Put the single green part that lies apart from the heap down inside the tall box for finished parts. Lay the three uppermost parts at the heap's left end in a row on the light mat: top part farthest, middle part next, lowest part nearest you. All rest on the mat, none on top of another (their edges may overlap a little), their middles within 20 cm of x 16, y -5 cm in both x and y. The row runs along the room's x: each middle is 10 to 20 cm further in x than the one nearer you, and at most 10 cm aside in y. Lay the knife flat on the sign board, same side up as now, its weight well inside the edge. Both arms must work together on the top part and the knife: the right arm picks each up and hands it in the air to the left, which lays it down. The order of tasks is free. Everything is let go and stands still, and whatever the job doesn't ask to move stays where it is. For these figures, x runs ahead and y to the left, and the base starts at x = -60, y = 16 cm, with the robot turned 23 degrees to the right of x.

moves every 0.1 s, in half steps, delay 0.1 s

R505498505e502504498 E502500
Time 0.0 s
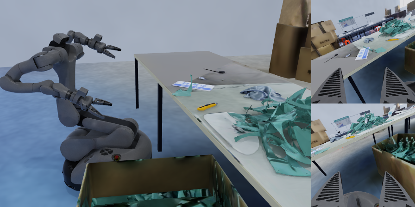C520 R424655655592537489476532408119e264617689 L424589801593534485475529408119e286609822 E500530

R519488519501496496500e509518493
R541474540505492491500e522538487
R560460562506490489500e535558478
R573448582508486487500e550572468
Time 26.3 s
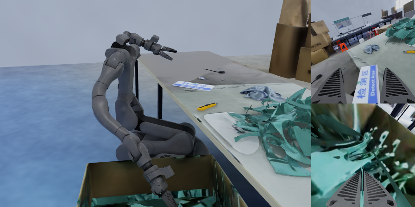C520 R525729512556567451469462413004e423635608 L535589779592534480470529409119e399609809 E500530

R509510512493492504496e501504504
R507500505e500502502
R507498505
R507498505
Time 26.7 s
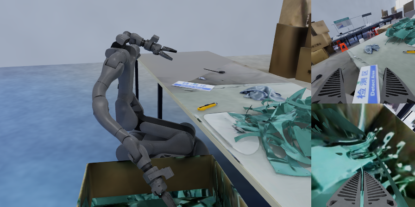C520 R525731513556566450474457413004e422636609 L535589779592534480470529409119e399609809 E500530

R507498503
R507500503
R505500503
R505500503
hold
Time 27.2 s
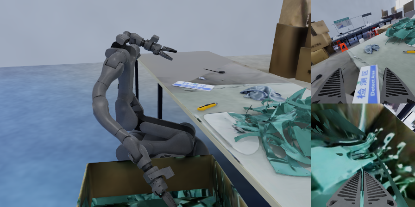C520 R526731514557566451474457413004e422636609 L535589779592534480470529409119e399609809 E500530

hold
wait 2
R500504500
R500508500
R500510500
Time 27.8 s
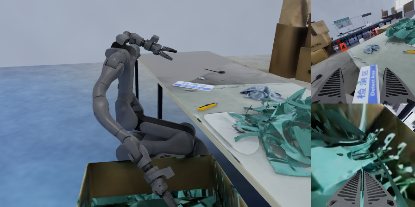C520 R526731514557566451474457413004e423636609 L535589779592534480470529409119e399609809 E500530

R502510500
R502512500
R502510500
R500510500
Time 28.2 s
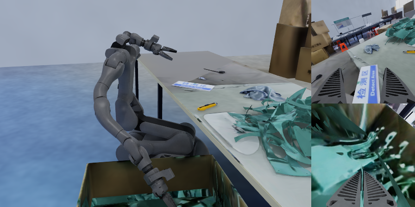C520 R526733514557566450474457413004e424637610 L535589779592534480470529409119e399609809 E500530

R500510500
R500512500
R502512500
R502510500
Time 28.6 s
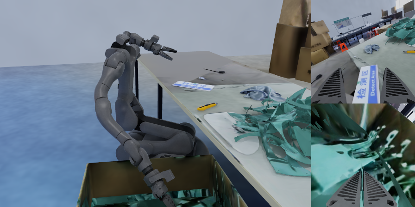C520 R526736514557566450474457413004e426638611 L535589779592534480470529409119e399609809 E500530

R502510500
R500512500
R500512500
R502510500
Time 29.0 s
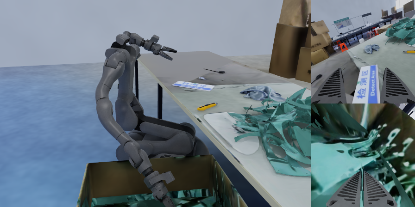C520 R526738514557566450474457413004e428639612 L535589779592534480470529409119e399609809 E500530

R502510500
R500500500
R500500500
hold
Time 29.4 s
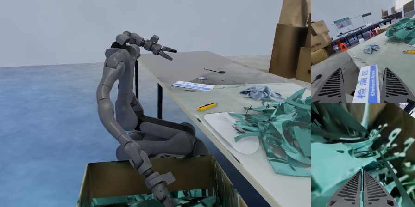C520 R527738513557565450474457414004e429640612 L535589779592534480470529409119e399609809 E500530

R496502499
hold
hold
R498500500500500500540
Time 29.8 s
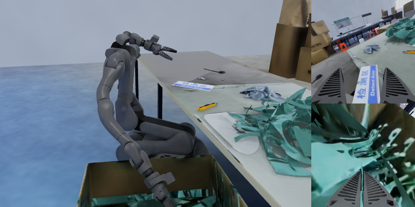C520 R527739514557566450474457413004e429640612 L535589779592534480470529409119e399609809 E500530

R498496500500500500540
R498492500500500500529
R494490499500500500506
R490470500
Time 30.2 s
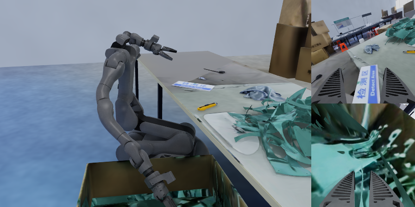C520 R527737514557566451475457413043e428639611 L535589779592534480470529409119e399609809 E500530

R486452503
R482428510
R477412515
R478410523500498502500
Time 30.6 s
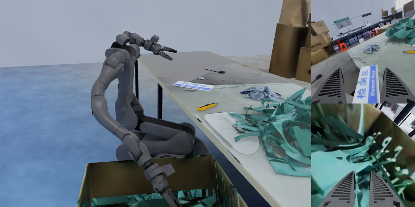C520 R527723514558564450473458413043e419633608 L535589779592534480470529409119e399609809 E500530

R480414529502498500500
R489416533505498495500
R498420537506498491500
R506422540509498486500
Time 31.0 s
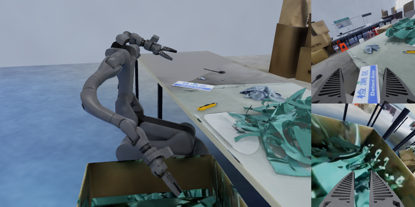C520 R527704518561563452472460413043e408624605 L535589779592534480470529409119e399609809 E500530

R513422542511498483500
R519420543510498481500
R521418543512498479500
R523416542512500479500
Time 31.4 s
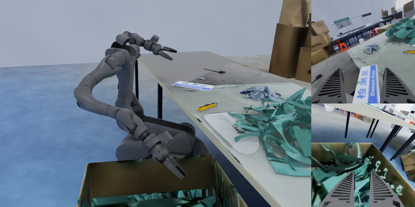C520 R531685525569557456468469410043e401622606 L535589779592534480470529409119e399609809 E500530

R523414540512500479500
R524410538512498479500
R526410537512498479500
R529410539510500478500
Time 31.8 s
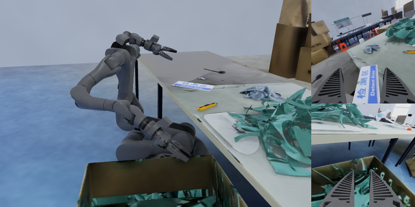C520 R538663534579548462465484408043e398623609 L535589779592534480470529409119e399609809 E500530

R530406537510500478500
R529402533512500477500
R529400533512500477500
R518440519505500485500
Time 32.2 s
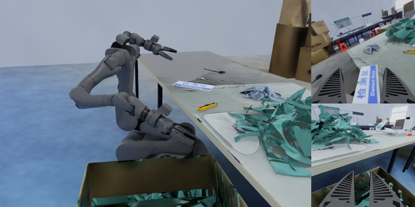C520 R544645542586537466464498407043e398625611 L535589779592534480470529409119e399609809 E500530

R505480503
R500496498
hold
hold
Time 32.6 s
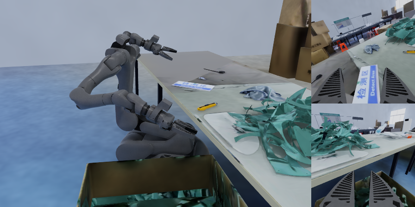C520 R545640543588534466464501407043e399626611 L535589779592534480470529409119e399609809 E500530

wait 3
R522494526500492500500e511500494
R574482601504470499500e538504478
R625466696504444499500e571504460
R641444769502426502500e599498448
R612430803497416505500e616482441
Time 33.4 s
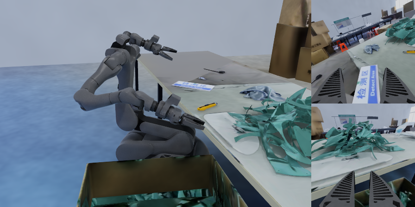C520 R562637572593535493491504400043e408626607 L535589779592534480470529409119e399609809 E500530

R562430800491414508500e616466440
R508446760486420513500e607450445
R472462696483434516500e590442452
R460478627485454515500e568446463
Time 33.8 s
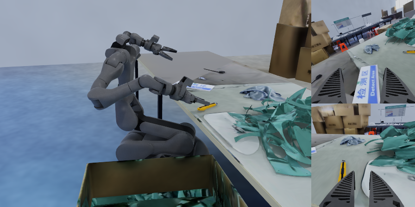C520 R571629625582542540543502410043e427622597 L535589779592534480470529409119e399609809 E500530

R469486566490474510500e541464479
R487492523495490505500e518482490
R497496505
hold
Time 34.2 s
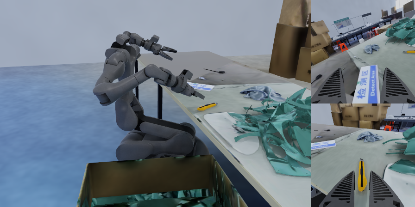C520 R566626642567551553562500422043e436614592 L535589779592534480470529409119e399609809 E500530

hold
R496502501
R496502501
hold
hold
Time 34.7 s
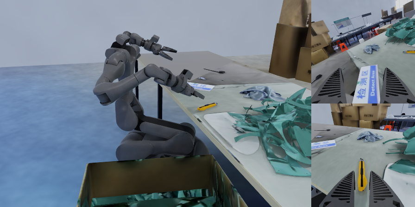C520 R566626643567551553562500422043e436614592 L535589779592534480470529409119e399609809 E500530

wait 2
R500502500500500500524
R500504500500500500524
R507522505500498500513
R512540508
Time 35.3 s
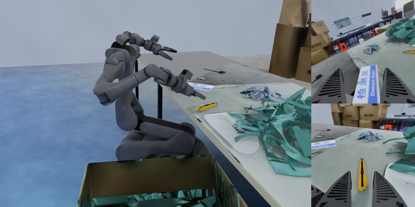C520 R565626643567552553562501422065e436614592 L535589779592534480470529409119e399609809 E500530

R516550507e499526513
R518550506e499528515
R518538506500500498500
R514518499
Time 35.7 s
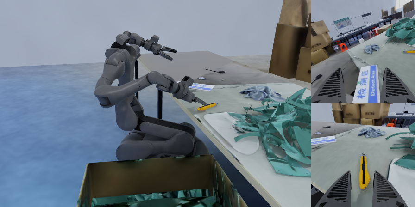C520 R567637646565552555564502423067e435618594 L535589779592534480470529409119e399609809 E500530

R516514499
R517516503
R516514501
R514510499
